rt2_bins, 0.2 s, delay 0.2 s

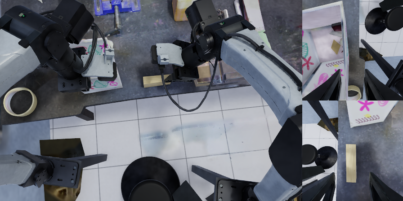R 327 -21 99, -14 56 -82, 97 24 -1, 55. L 256 195 145, -4 -6 -100, -97 -24 5, 40. Camera 107 -1 704, 21 2 -98, 12 -99 0

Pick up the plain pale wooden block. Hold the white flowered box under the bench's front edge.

0 128 128 128 128 128 128 111 128 130 135 128 128 128 150
